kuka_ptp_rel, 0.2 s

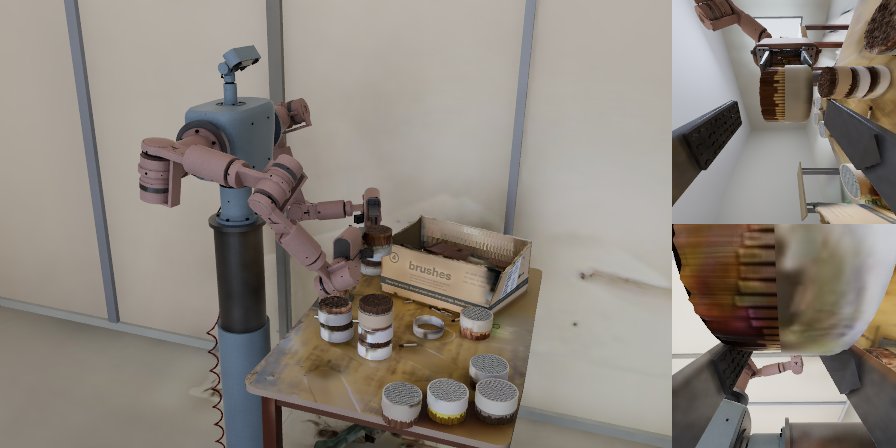R joints -9 82 -54 -59 61 -65 122, 431 -44 279, -1 100 0, -1 0 -100, 59. L joints 70 95 77 80 -80 -83 -8, 438 50 283, 32 -95 0, 0 0 -100, 81. Camera 941 -1679 953, -32 88 -34, 94 34 0

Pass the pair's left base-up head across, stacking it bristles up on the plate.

R: GRIP(20.9)
L: PTP_REL {A1 -0.76, A2 2.16, A3 1.43, A4 -1.85, A5 1.77, A6 2.31, A7 1.16}
